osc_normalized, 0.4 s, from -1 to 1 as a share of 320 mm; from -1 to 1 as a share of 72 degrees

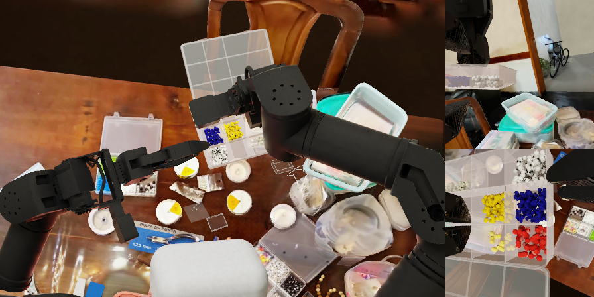R 492 -36 392, 21 9 -97, 88 41 23, 2. L 401 52 413, 47 -84 -27, 8 35 -93, 60. Camera -29 -44 1565, 35 4 -93, 12 -99 0

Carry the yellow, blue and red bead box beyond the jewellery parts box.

[0.000, 0.000, 0.000, 0.000, 0.000, 0.000, 1.00, 0.034, -0.060, -0.020, 0.000, 0.000, 0.000, -0.22]
